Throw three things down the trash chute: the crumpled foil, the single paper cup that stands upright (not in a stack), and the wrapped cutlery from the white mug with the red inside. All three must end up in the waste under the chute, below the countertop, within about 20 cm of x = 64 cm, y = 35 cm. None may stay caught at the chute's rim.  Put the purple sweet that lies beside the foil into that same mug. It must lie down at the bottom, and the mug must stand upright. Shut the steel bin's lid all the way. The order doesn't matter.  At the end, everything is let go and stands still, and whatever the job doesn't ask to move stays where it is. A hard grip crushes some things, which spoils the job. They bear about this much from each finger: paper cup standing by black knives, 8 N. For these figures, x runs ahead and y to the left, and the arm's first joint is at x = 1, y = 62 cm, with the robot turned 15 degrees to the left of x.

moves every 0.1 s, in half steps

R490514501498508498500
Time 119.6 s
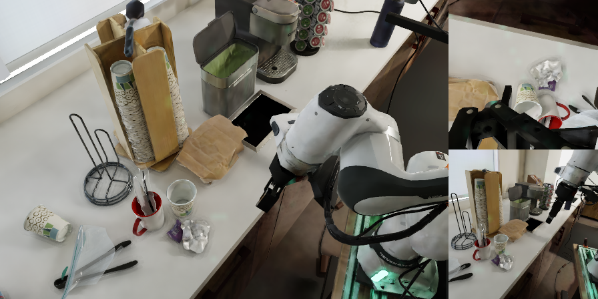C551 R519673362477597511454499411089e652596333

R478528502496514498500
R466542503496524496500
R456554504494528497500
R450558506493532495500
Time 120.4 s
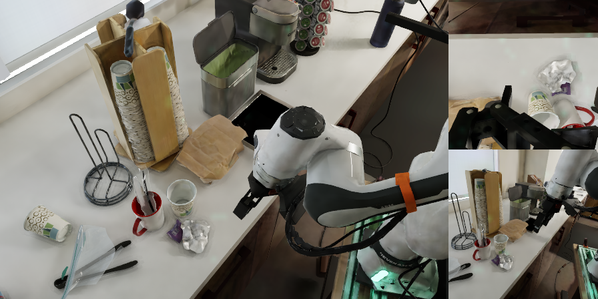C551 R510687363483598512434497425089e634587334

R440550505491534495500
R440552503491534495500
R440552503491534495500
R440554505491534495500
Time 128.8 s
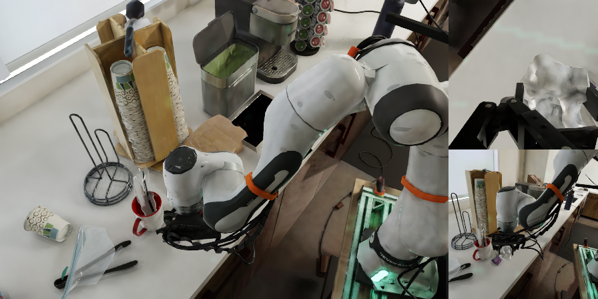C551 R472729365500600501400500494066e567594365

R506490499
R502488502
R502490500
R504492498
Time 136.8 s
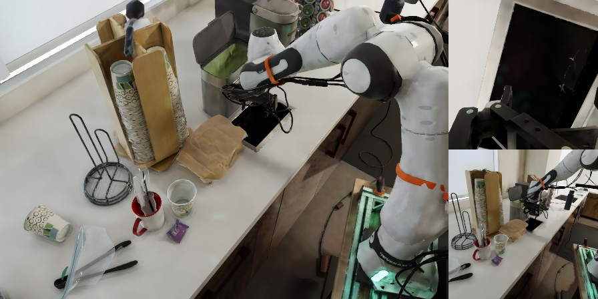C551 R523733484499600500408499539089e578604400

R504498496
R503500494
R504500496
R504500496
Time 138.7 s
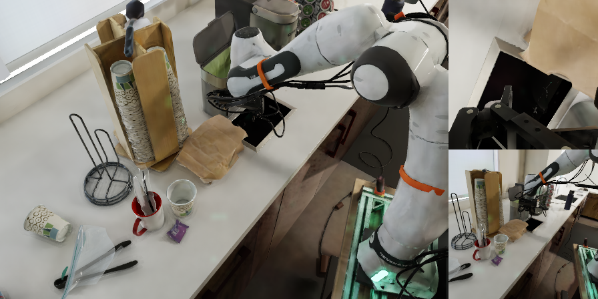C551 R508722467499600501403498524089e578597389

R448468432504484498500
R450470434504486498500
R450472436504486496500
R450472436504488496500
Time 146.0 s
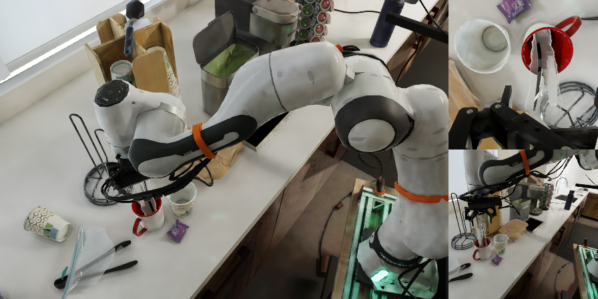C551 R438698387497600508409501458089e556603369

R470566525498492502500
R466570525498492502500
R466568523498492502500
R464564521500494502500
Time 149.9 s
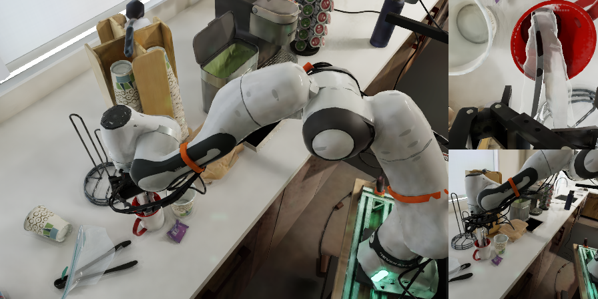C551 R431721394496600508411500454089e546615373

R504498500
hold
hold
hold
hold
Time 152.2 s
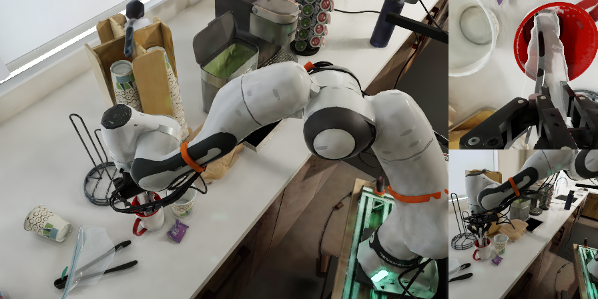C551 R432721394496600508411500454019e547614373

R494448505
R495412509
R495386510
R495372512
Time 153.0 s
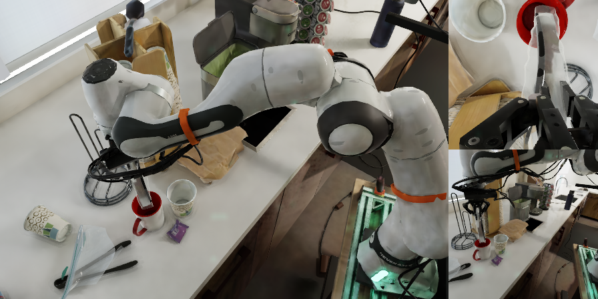C551 R431690396496600508411500455019e551608371

R495464507
R494494505
R496508504
R496510504
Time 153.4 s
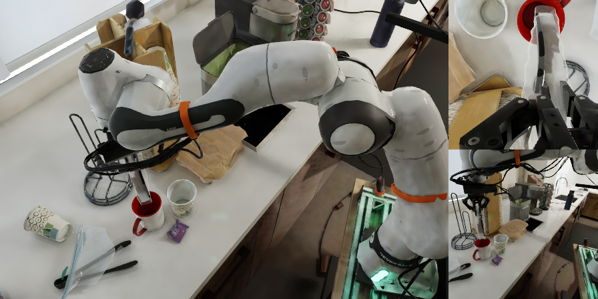C551 R431686397496600508411500454019e551608371

R494510505
R494506505
R494502505
R494500505
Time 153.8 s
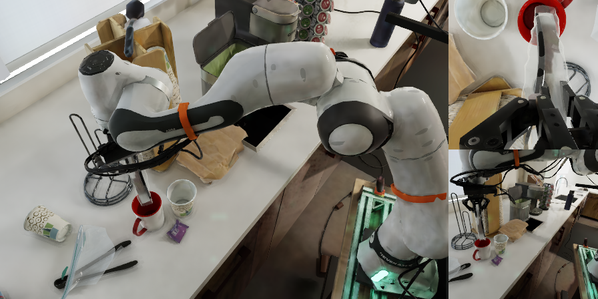C551 R431688397497600507411501454019e551608371

R494498505
R496498502
hold
hold
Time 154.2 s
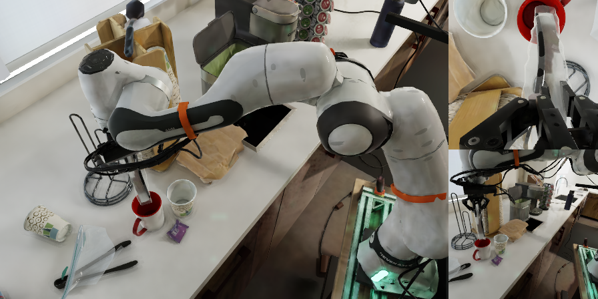C551 R430687397497600507411500454019e551609371

hold
hold
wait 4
R516496519
R531490535
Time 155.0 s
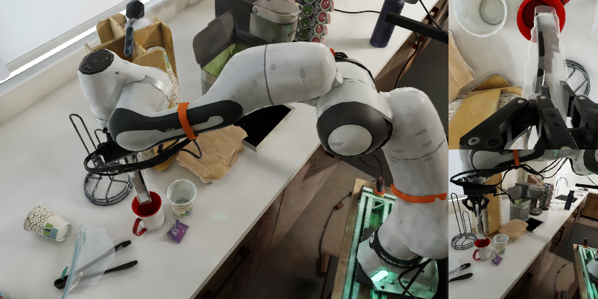C551 R430687398496600508411500454019e551608371

R551490552502502502490
R568488560
R582490561
R590490558500502500490
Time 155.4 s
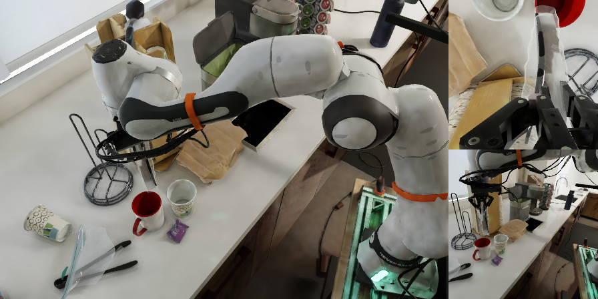C551 R435687408495599510411500455019e555606373

R593492556
R593494552500500500490
R593494550502500502490
R593496550
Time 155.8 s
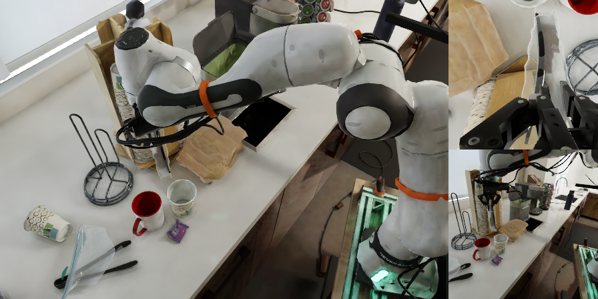C551 R445686419495599511410500456019e561601374

R595498550
R595498548500500502490
R593500550
R591500548500502502490
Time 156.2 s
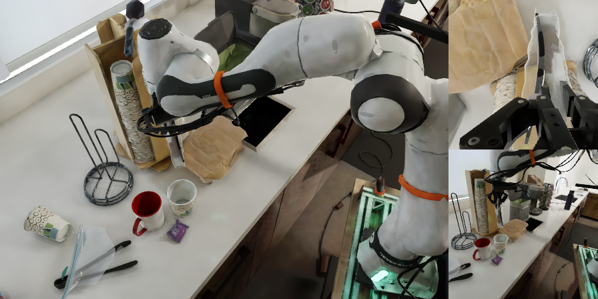C551 R455686429494599512410500456019e567596374

R589502548
R588502546502502502490
R586502546
R586504545
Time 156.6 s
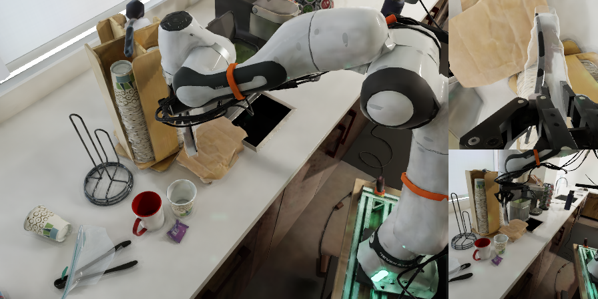C551 R464687439494599514410501457019e572594375

R586504545
R584504545500500502490
R584504545
R582504545502500502490
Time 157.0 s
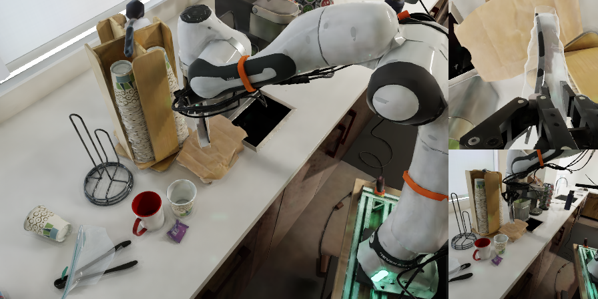C551 R474688449494599515409501458019e576592376

R582504545
R580504545502500502490
R580504543
R580504543500500504490
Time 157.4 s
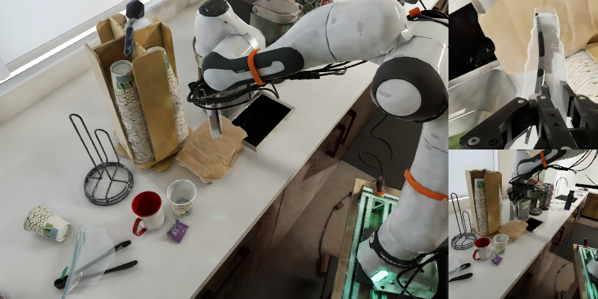C551 R484689458494598517409501458019e579591376

R580506543
R580506543500500502490
R578504543500502502490
R576504543
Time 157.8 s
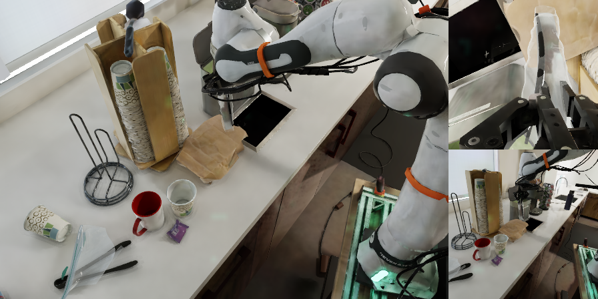C551 R494690468493598518409501459019e582590378

R574506542502500504490
R574506544
R574510542
R574512542500500502490
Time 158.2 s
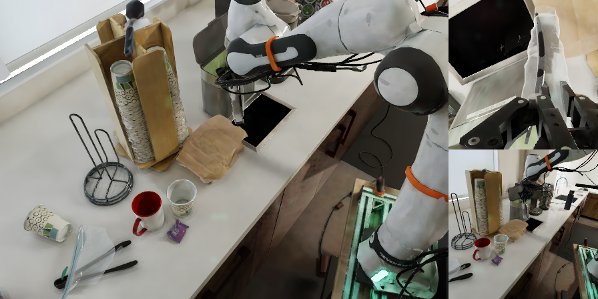C551 R503691478493598520408501460019e584590380

R570514542
R568518542500500504490
R564526542
R562532545500500504490
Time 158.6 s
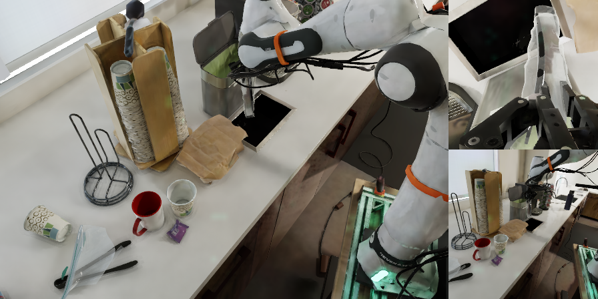C551 R513692486492597521408501460019e585591382

R560536545
R558538545500500502490
R556540545502500502490
R554540545
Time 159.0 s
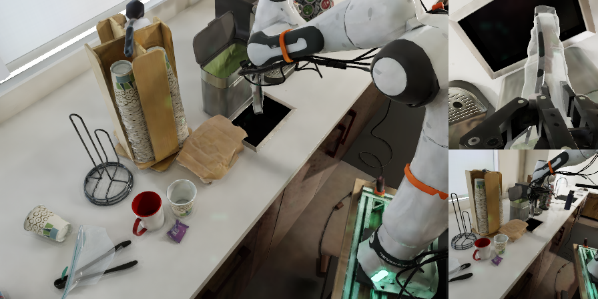C551 R522697495492597522408501461019e586592385

R554540547
R552538546500500504490
R537528533
R531524531
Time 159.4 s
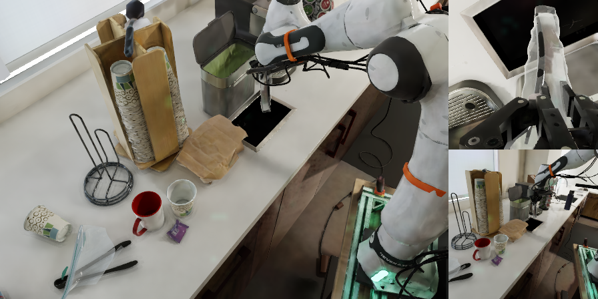C551 R530702502491597523408501461019e586594389

R525520528
R522518526
R520516524500500502490
R518516520
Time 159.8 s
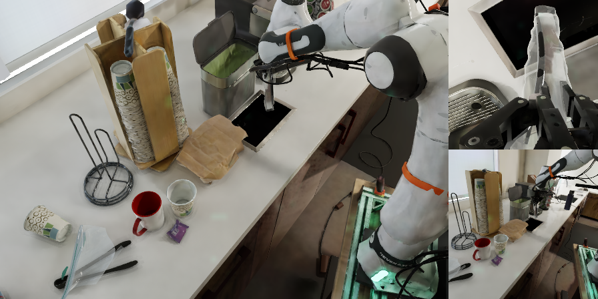C551 R533704506491597524408501462019e586595391

R516514517
R513512513
R513512513
R513510513
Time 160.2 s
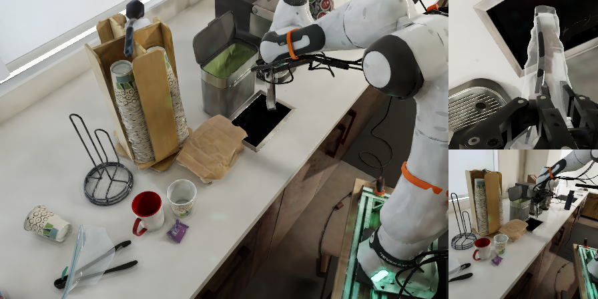C551 R536705508491597524408501462019e586596393

R513512513
R509510511
R505508508498500502540
R502506504498500502540
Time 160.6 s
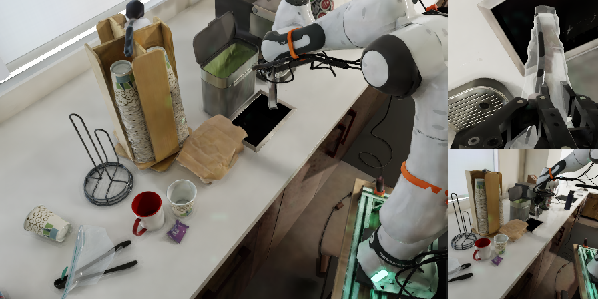C551 R537706510491597524408501462024e586597394

R500504500498500502540
R500504498498500502540
R502504498498500502540
R502504498498500502540
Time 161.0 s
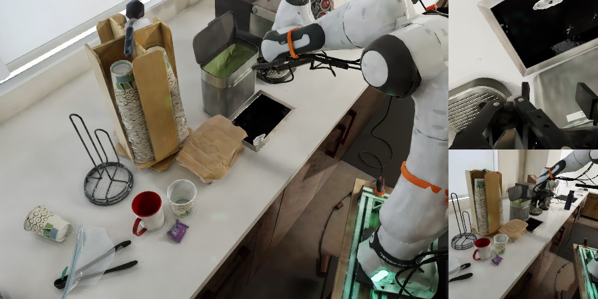C551 R537706510491597524408501462060e586597394

R500504496500500502533
R498502496500500502524
R498500496500500502516
R498500496500500502507
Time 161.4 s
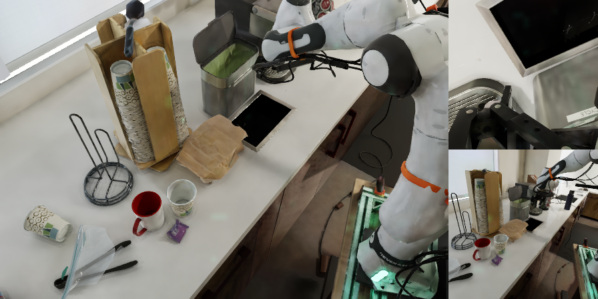C551 R537707510490597524408500462089e587597395

hold
hold
R502500496
R502502496
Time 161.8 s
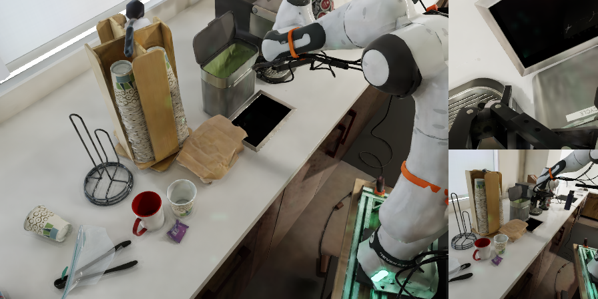C551 R537707510490597524408500462089e587597395

R502500496
R502500496
R502498498
R502496498
R502496498
R502496498
R502496498
R502496498
hold
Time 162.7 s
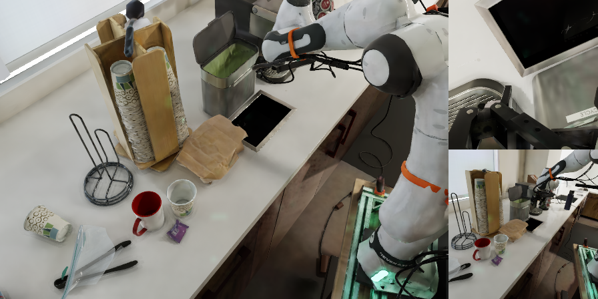C551 R537707510490597524408500462089e587597395

hold
hold
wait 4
R488502481494506501500
R477504462488510501500
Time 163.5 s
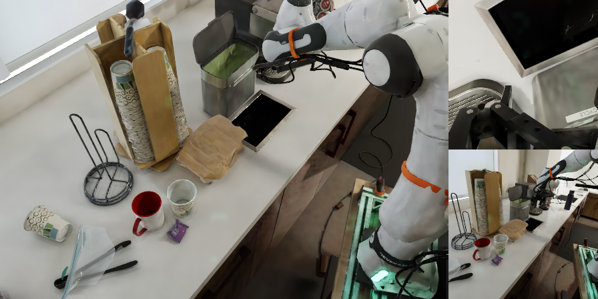C551 R537707509489597523407499462089e587597394

R462506439480516502500
R453506424476522500500
R446506416474524500500
R446504414474526500500
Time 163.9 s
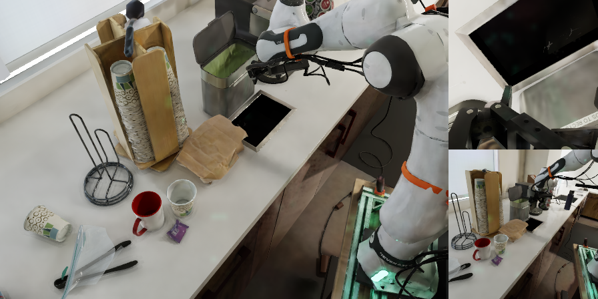C551 R530708499489598514405494469089e586596393

R448504414474526500500
R452506416474528500500
R455506418474528500500
R455506418472528500500
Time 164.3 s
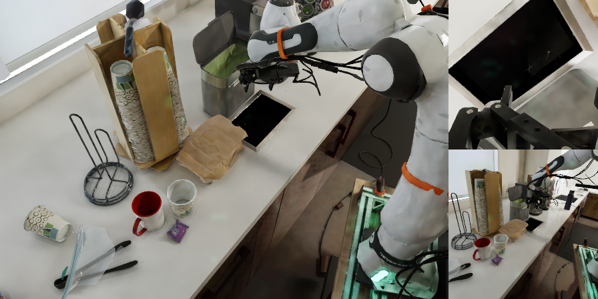C551 R523709487488599502403489480089e584596391

R455506418472528500500
R455506418474528500500
R453504418474528498500
R453504418474528498500
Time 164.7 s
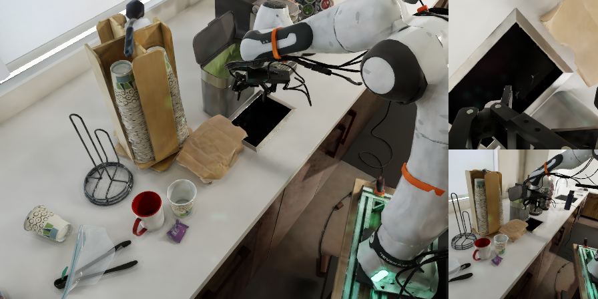C551 R516711476486599491401485492089e583595390

R452504416474528498500
R455504418474528498500
R456504418474528498500
R456504418472528497500
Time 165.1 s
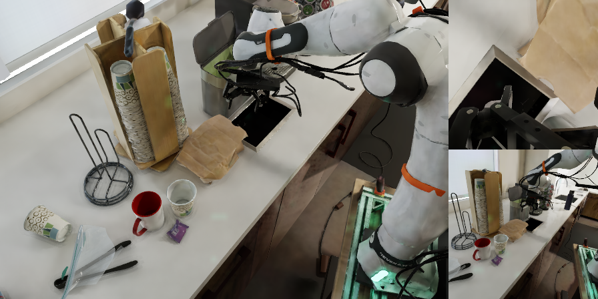C551 R508712464482597481402483504089e582595389

R456504418472528497500
R455504418472528497500
R455506418474528496500
R455508418474528496500
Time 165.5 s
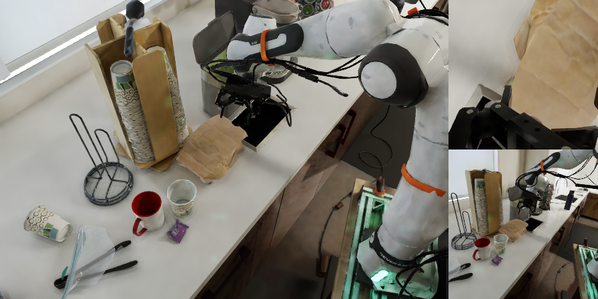C551 R501712453478593470403483517089e580595388

R455508418474528496500
R455508418472526497500
R455506420472526497500
R455506420471526495500
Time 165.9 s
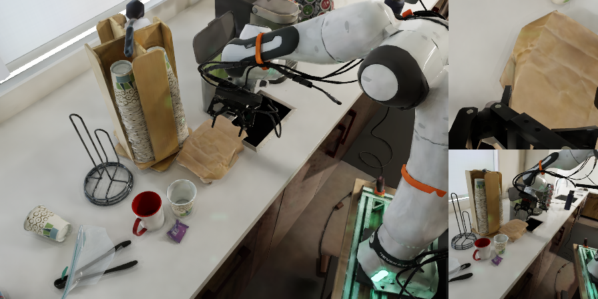C551 R494713441473588462406484529089e579595387

R455508420471526495500
R453508420471526495500
R453510420471526495500
R453510420471526495500
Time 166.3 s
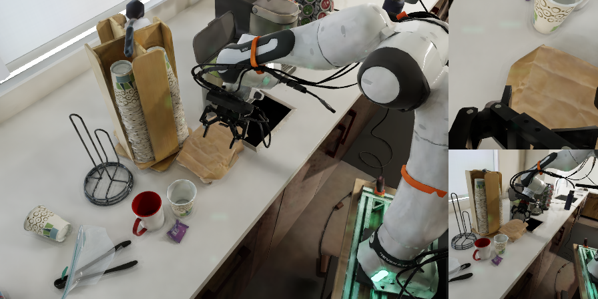C551 R487714429467582454409487540089e578595386

R453512422471526495500
R453512424471526495500
R465512447479522494500
R468514455481520494500
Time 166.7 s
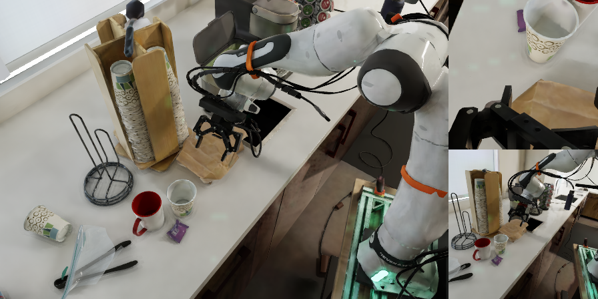C551 R481714419462576447413491549089e577595385

R469514463483518493500
R469514465483518493500
R471516470487516493500
R474516474489514493500
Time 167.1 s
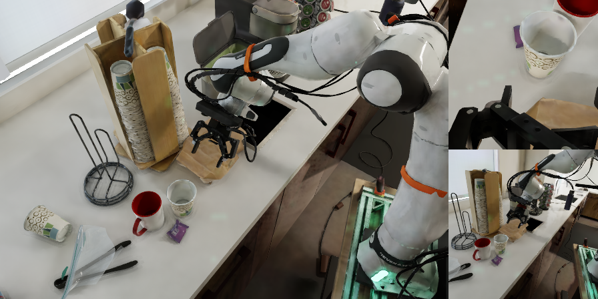C551 R478714413459572444416494554089e577596385

R476516478489514493500
R476514482491512493500
R478514484491512493500
R478514484491512493500
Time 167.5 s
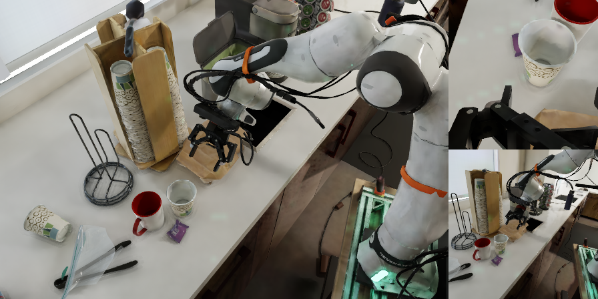C551 R476715410457570443418495557089e576596384

R478514484491512493500
R481514488493512493500
R485514491495510492500
R488514497495508492500
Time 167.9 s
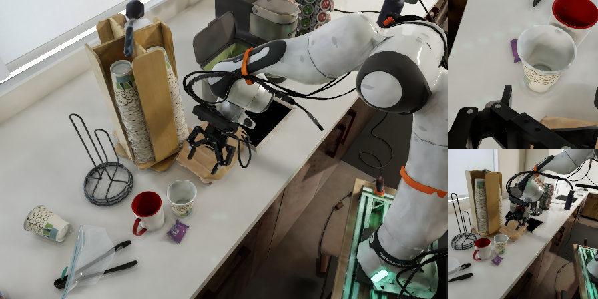C551 R475715408455569443419496559089e576596384

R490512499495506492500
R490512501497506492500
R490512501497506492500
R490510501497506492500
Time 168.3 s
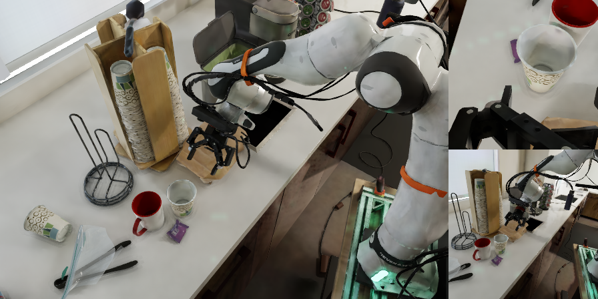C551 R475716408455569443420498560089e575596384

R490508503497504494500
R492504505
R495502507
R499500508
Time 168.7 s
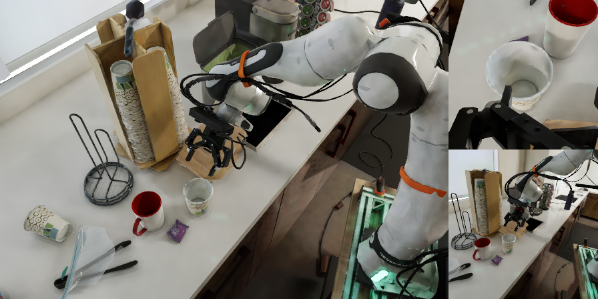C551 R473716408456569443421500562089e574597385

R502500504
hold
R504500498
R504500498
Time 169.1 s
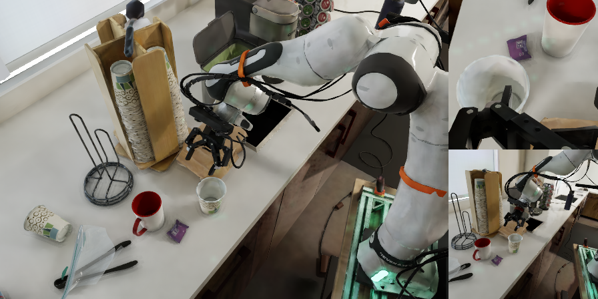C551 R473717408455569443421500562089e574597385

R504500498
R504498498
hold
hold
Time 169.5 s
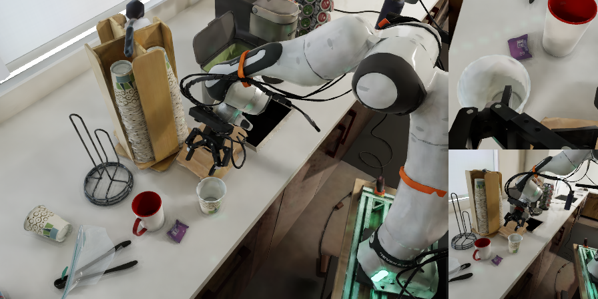C551 R473717408456569443421500561089e574597385

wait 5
R503492492510496497500
R507488485521494492500
R508488475535492487500
R507490467545492482500
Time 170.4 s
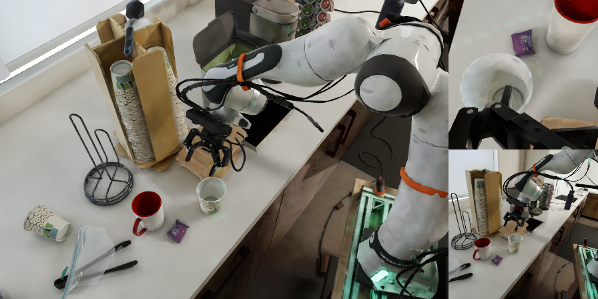C551 R473716407462576447418499558089e574595382

R513494461551492481500
R518496458553492481500
R525498462553492483500
R527500463553492483500
